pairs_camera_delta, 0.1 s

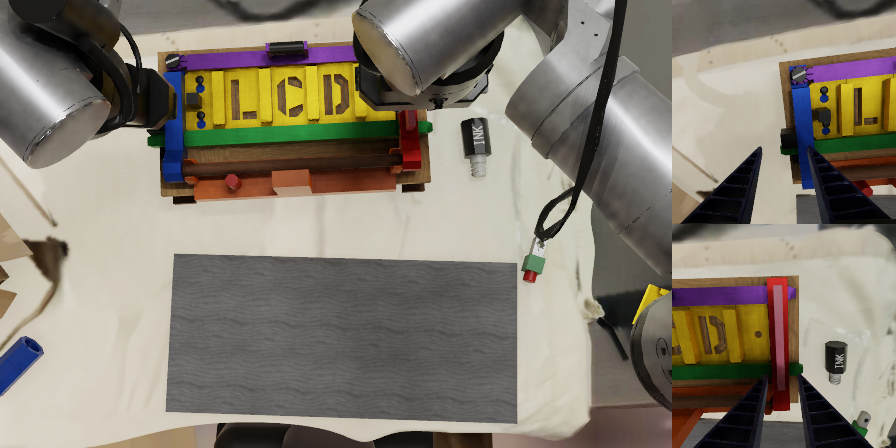R 87 -132 663, 2 -2 100, 100 -5 -2, 32. L -216 -126 661, -1 -13 99, 100 4 1, 47. Camera 749, 3 -10 -100

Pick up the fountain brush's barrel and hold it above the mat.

R: position x=-2 y=+0 z=-6 rotation rx=+0.1 ry=-0.3 rz=-0.3 grip=-1 | L: position x=-7 y=+19 z=-2 rotation rx=-0.6 ry=-0.2 rz=+3.0 grip=+1
